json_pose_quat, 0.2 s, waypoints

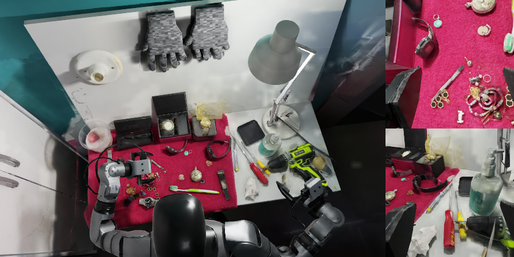R 164 -347 173, 84 48 -26, 47 -88 -9, 80. L 269 115 102, 19 -69 -70, -97 -2 -24, 80. Camera 3 -24 1089, 38 -3 -93, -11 -99 -2
{"right": {"position": [0.164, -0.347, 0.173], "rotation": [0.182, -0.776, -0.167, -0.580], "gripper": 0.080}, "left": {"position": [0.269, 0.115, 0.102], "rotation": [0.181, 0.625, -0.677, 0.345], "gripper": 0.080}}

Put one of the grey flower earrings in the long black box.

{"left": {"position": [0.271, 0.120, 0.077], "rotation": [0.125, 0.584, -0.762, 0.249]}}
